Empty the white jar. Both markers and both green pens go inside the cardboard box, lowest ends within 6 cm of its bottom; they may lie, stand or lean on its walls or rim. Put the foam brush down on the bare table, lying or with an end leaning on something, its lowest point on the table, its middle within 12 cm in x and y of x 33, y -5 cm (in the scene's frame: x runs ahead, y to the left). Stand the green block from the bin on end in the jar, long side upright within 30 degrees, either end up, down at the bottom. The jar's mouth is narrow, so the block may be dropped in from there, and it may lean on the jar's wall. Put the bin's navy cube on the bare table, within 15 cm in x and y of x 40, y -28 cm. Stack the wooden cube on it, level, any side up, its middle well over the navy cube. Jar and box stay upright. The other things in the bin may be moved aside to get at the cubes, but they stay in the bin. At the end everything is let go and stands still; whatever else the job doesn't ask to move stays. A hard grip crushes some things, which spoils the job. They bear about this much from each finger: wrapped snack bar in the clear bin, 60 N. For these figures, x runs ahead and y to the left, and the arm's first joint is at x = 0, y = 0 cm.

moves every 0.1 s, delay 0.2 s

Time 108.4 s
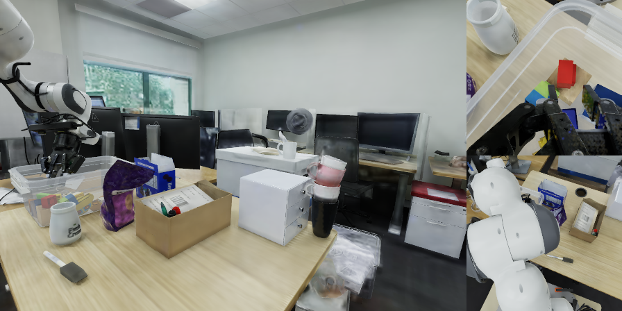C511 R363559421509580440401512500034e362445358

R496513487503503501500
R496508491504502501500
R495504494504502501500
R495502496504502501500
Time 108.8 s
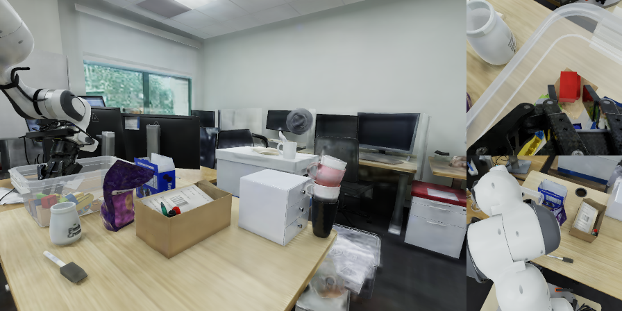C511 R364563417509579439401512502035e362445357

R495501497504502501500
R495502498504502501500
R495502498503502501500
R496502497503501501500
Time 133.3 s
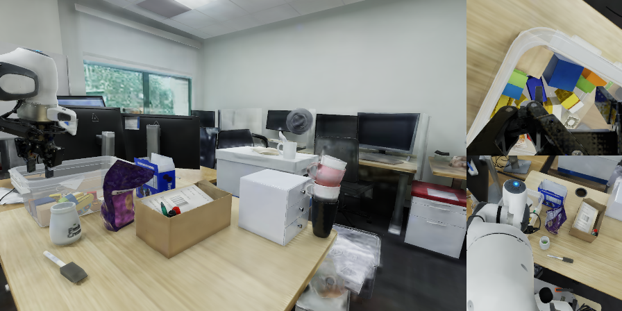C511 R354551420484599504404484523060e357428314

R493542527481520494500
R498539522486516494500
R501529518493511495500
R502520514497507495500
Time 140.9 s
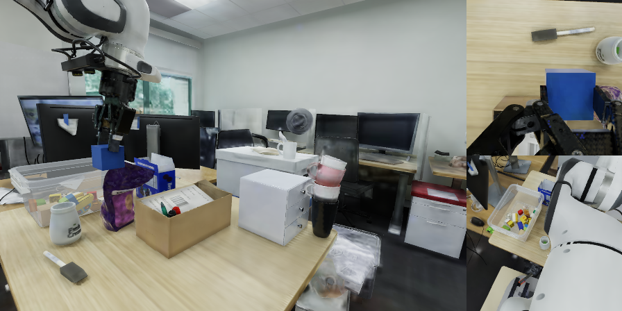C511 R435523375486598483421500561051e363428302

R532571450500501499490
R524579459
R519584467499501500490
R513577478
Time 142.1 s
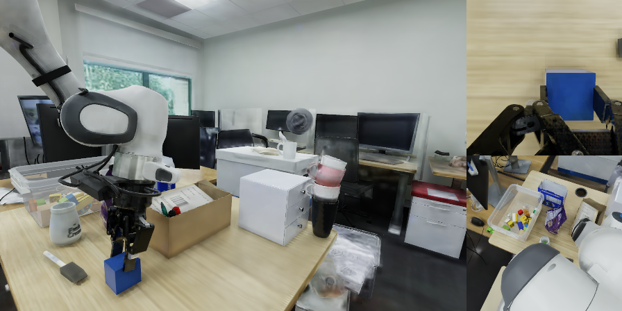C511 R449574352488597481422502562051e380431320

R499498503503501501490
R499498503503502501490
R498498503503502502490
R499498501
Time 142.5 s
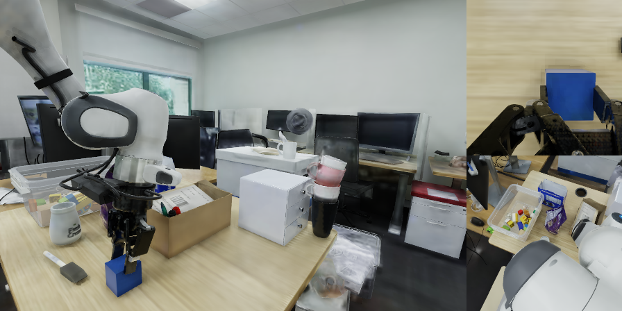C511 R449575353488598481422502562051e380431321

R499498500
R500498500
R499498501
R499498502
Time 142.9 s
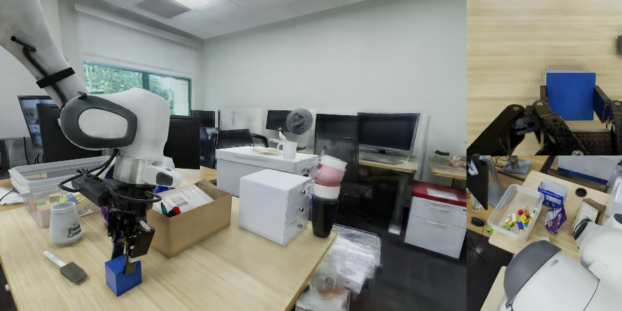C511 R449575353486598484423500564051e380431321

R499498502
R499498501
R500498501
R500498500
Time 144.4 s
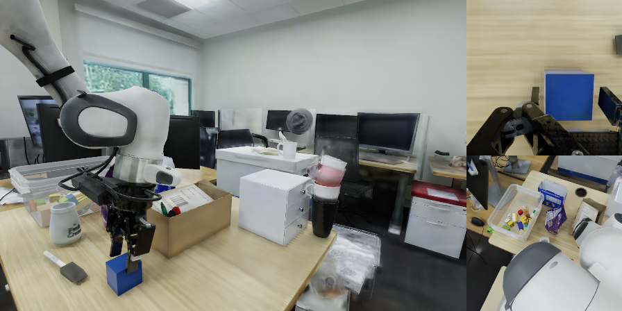C511 R449574353486598484423499563066e379430319

R492465508499499498500
R476462518497499496500
R462460528495499495500
R447459539493499494500
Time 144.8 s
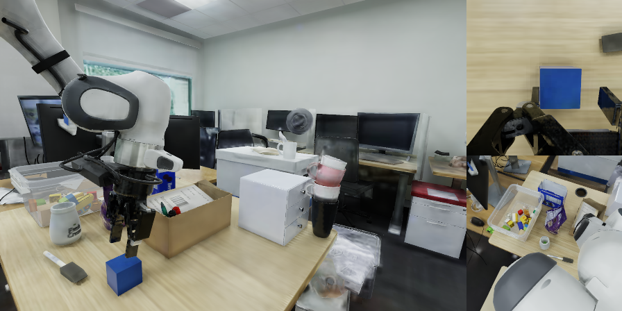C511 R447564356485598484422499563066e375429314

R437460545493498493500
R432463546492498492500
R431467546491498492500
R432472545490498491500
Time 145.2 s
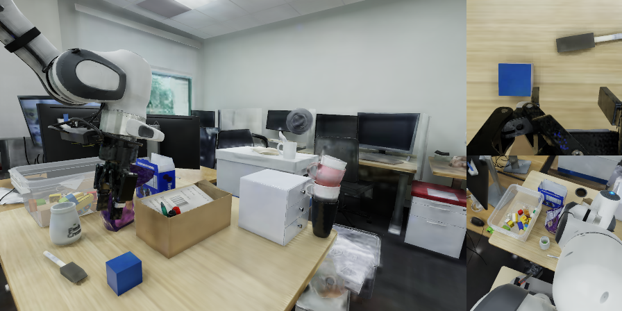C511 R433553368489597479421504562066e367428309

R434475547490498491500
R435479550490498491488
R435483553489499491488
R433489556489499492491
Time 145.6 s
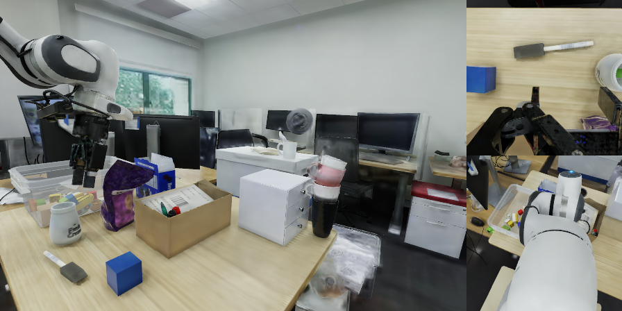C511 R411543382497595470420516558065e361427306

R432496560489499493500
R430506562489500494500
R429514563488500495500
R432527558489501496500
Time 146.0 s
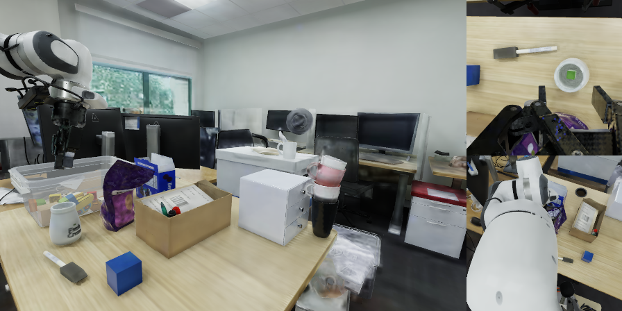C511 R390536396508592462420528553054e360428314

R435537555489501496500
R447548544491502497500
R457555534492502497500
R472559522493501497500
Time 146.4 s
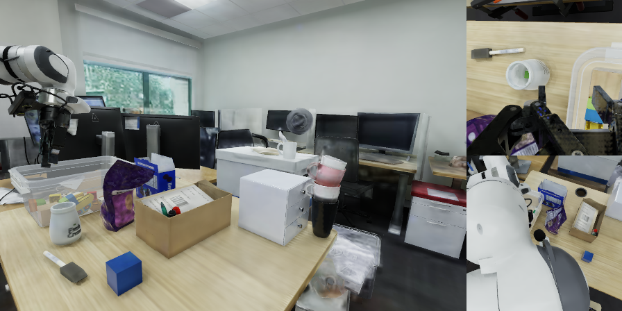C511 R366541412514588454421538548054e361432333

R483559513494501497500
R493553508497500496500
R499547506499500496500
R502534507500500497500
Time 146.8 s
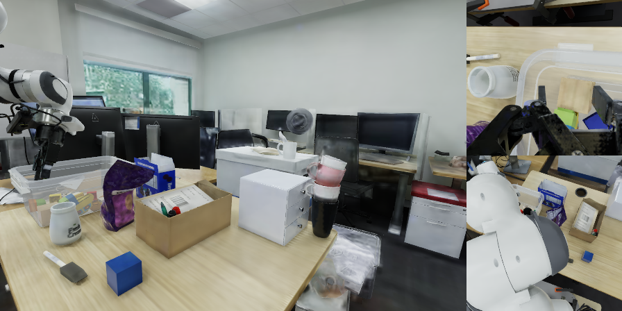C511 R359555415514584447422542546054e361437346

R502523507501500497500
R502515508502500497500
R503512509503499497500
R503511508503499497500
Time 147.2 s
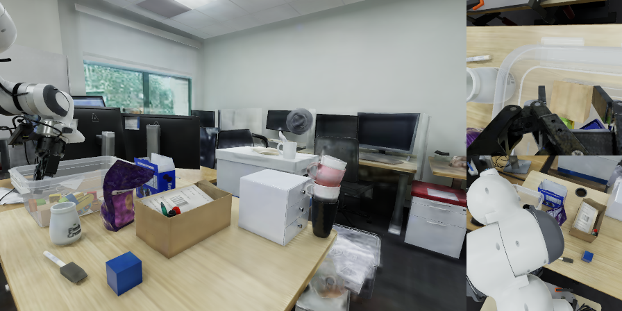C511 R358561414514582445422543545054e361440351

R502512508503499497500
R501511505
R501510503
R501506501
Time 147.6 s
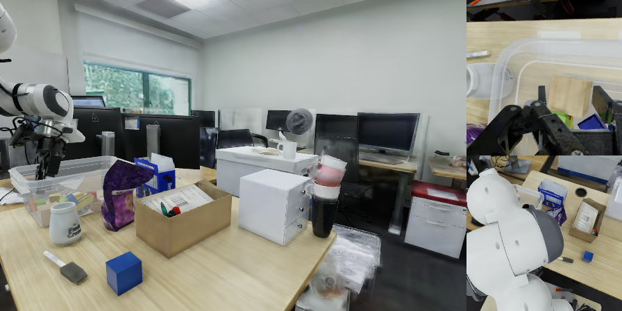C511 R359562416516583447423544546054e361440351

R502503500
hold
R501498499
R500498499
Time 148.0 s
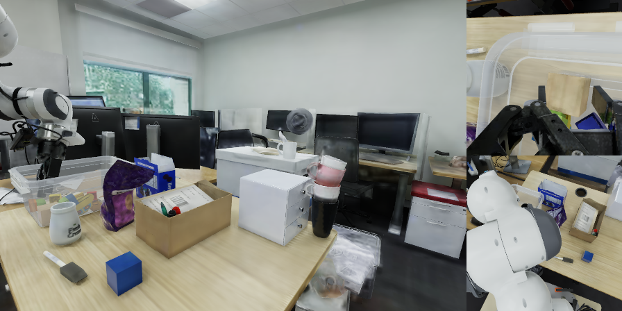C511 R359564416517583447423544546054e361441352

R499498499
R499498499
R499498499
R499498499
R500498499
R500498499
R500498499
R500498499
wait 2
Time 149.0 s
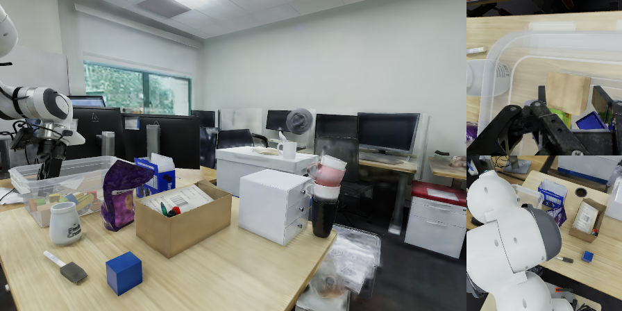C511 R359564417517584448423544546054e361441352

R500500498
R500500498
R501513494
R503525490
R503531491
R503533494
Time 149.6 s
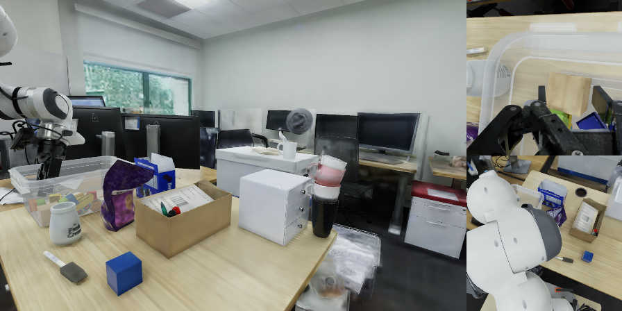C511 R359565416517584448423544546054e361441352

R503529499
R503525503
R503522504
R503520505
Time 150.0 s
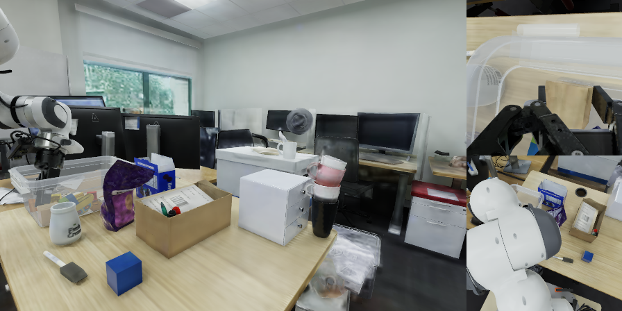C511 R359573413516583447422544545054e361442354

R503520505
R502520505
R496519508
R490519512
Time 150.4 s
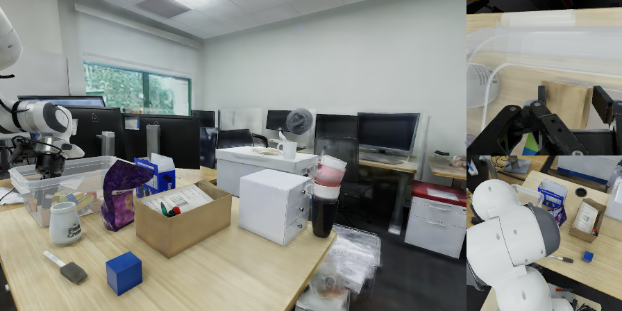C511 R359575413516583447422544545055e361443355

R484519516
R478519519
R475519522
R473519522
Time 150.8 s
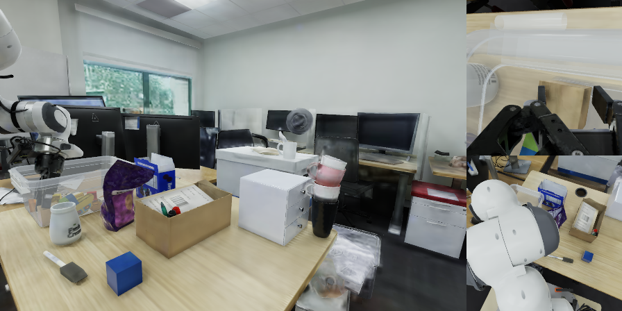C511 R358575414518584448423544545055e360443356

R473519522
R473519521499502501500
R477519517498503502500
R482519513498503502500
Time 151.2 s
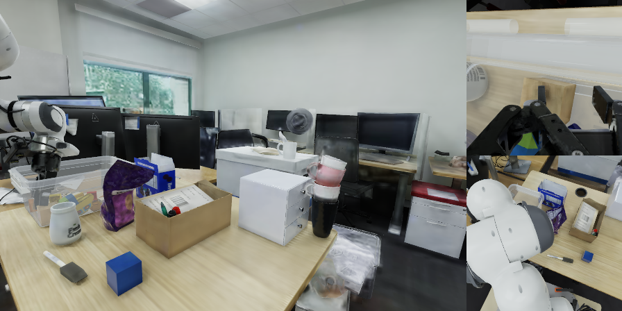C511 R353575418519584449423545545055e359445358

R489509510498503502516
R493499509499503503516
R496489508500503503514
R498479507500503503500
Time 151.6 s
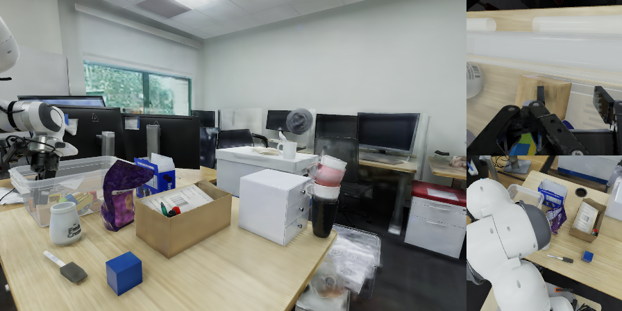C511 R351575419519584449423545545066e358446359

R503474504504503504500
R507472501507503504500
R511479497509503505500
R514488494510503505500
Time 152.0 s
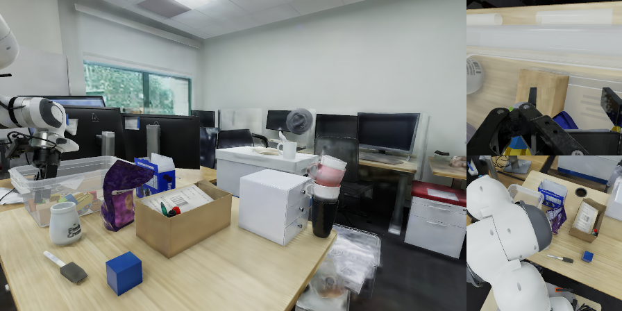C511 R352571422518585451423544547071e358445357

R514498493509502505500
R513503493507502505500
R507504494504501505500
R502504496503501504500
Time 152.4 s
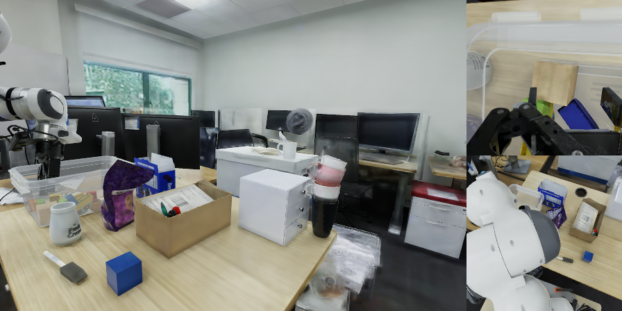C511 R357567422516590460424537553071e360439350

R498502498502501504500
R497502499501500503500
R497501500500500503500
R497501501500500503500
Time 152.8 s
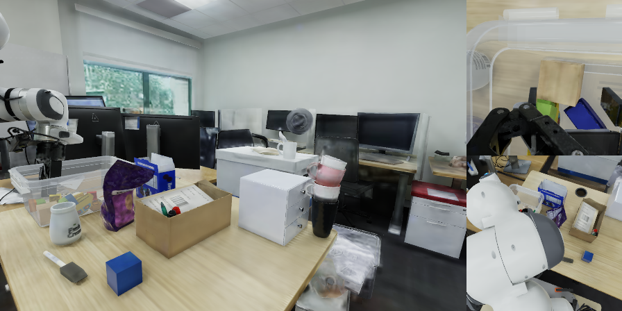C511 R358568421515591461424536554071e360438348

R498501501500501503500
hold
hold
hold
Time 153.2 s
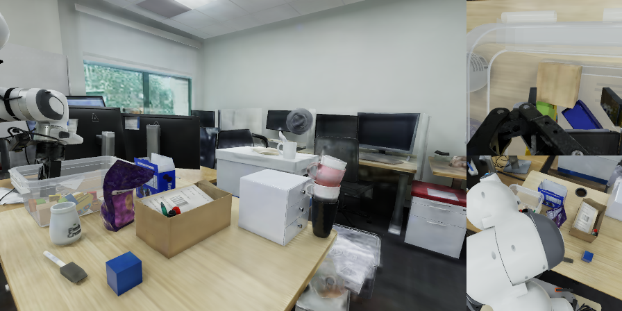C511 R357568421513591461423534554071e360438348

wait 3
R501504495498499499500
R503509490495499498500
R505513486492498497500
R506516485489498496500
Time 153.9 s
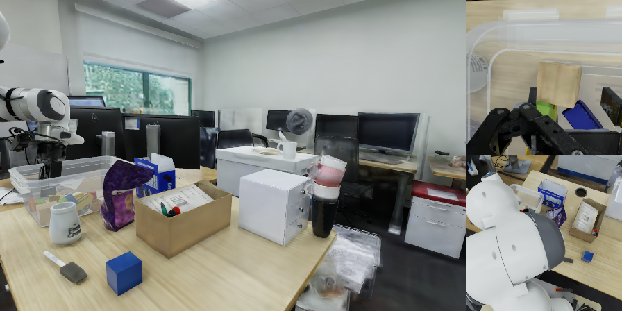C511 R358568420512591461423534554071e360438348

R507519486487497496500
R508520489487497495500
R508518495490497495500
R508516500493497495500
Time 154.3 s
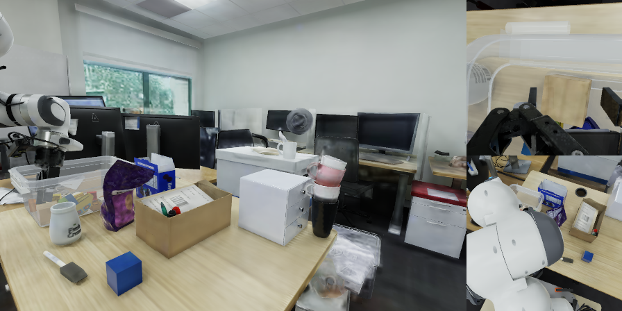C511 R358573414513588453423538551071e361440351

R507513503495497495500
R507510503496498495500
R506507504497498496500
R506504505498498496500
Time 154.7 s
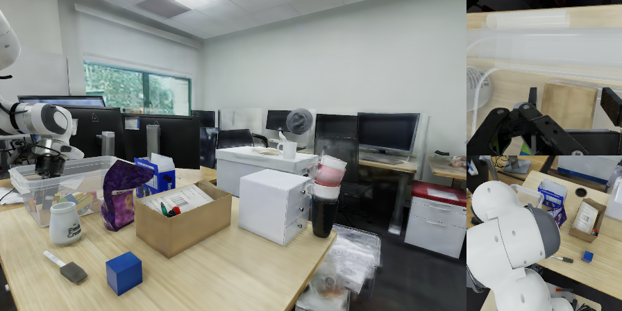C511 R358578413513585450423541548071e361442354

R503502509500499497500
R499502512503500498500
R497500515507501501500
R495499515510503504500
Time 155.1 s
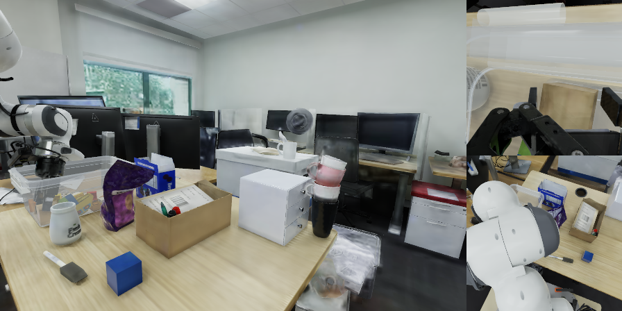C511 R358578413513586450422540549071e361443355

R493496515515506509500
R492493513520508514500
R495490509520507514500
R496489505519506513500
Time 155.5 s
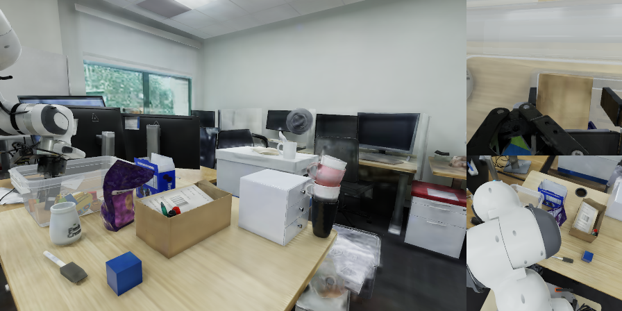C511 R356579419506591459422530555071e361441353

R496490501515505510491
R494492499512504508491
R494494498508502505493
R494496499506501504500
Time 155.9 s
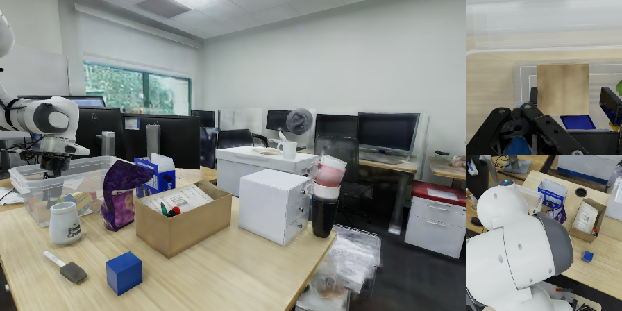C511 R356577422491597477424508565065e363437345

R494497499504500503500
R495498498
R496499498
R496499498
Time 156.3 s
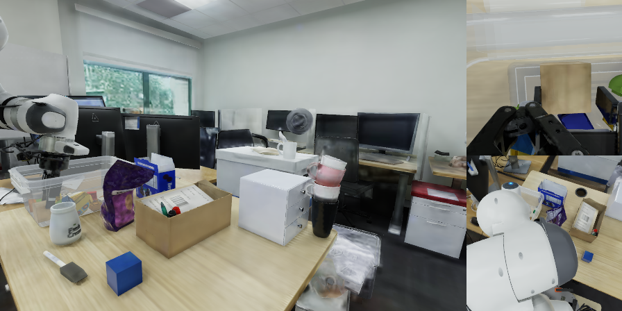C511 R355576423486598484425500566062e363435342

R496499499
R497499499
R498499499
hold
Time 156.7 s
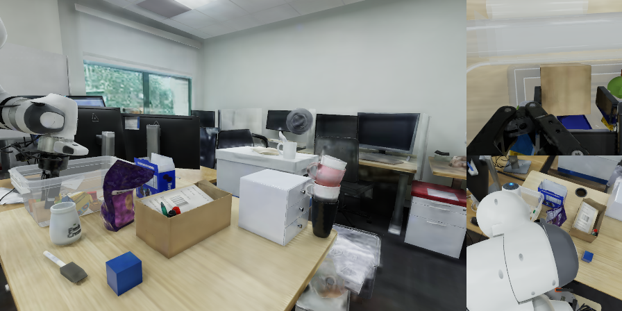C511 R354576422486598484425500566062e363435341

hold
hold
hold
hold
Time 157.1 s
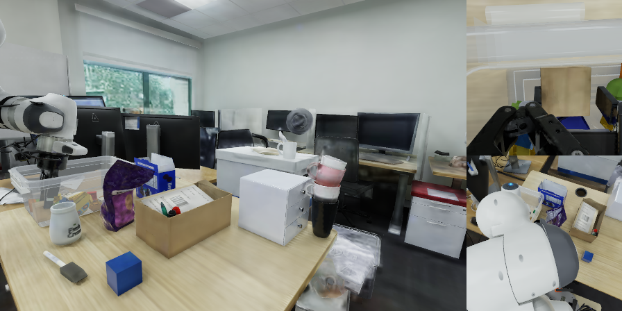C511 R354575422486598484425499566062e363435341

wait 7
R500500500500500500495
R500500500500500500495
R500500500500500500460
R500500500500500500460
R500500500500500500460
